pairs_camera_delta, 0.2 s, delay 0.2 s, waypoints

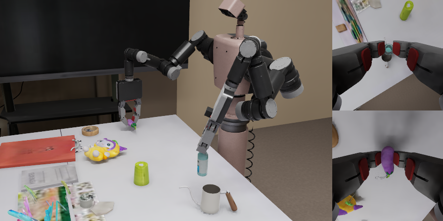R -213 72 2269, -2 92 38, 89 -15 43, 33. L 133 146 1461, -34 85 40, 24 -34 91, 21. Camera 895, 0 -94 -34

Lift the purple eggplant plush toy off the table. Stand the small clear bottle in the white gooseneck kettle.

R: position x=+23 y=+19 z=-37 rotation rx=-0.2 ry=+0.6 rz=-0.5 grip=-1 | L: position x=+1 y=-1 z=-2 rotation rx=+0.2 ry=+0.1 rz=+0.2 grip=-1
